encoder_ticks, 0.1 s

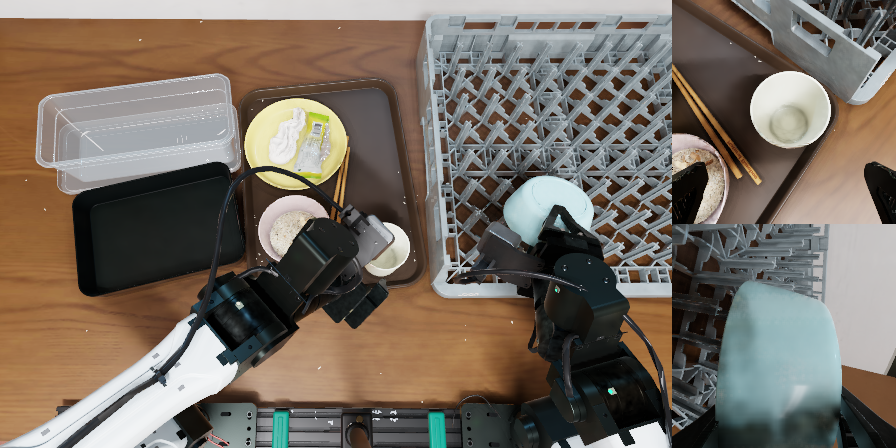R joints 17 36 21 -14 27 -76, 265 -257 179, 88 -23 -42, 41 -10 91, 49. L joints -48 69 43 -24 1 0, 225 7 148, 44 -49 -75, -74 -68 1, 91. Camera 62 33 786, 32 0 -95, 0 -100 0
2236,2453,2284,1890,2353,1178,49,1504,2828,2536,1777,2064,2043,91

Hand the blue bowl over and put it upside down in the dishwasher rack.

2227,2460,2269,1906,2342,1174,8,1498,2846,2527,1774,2054,2039,91
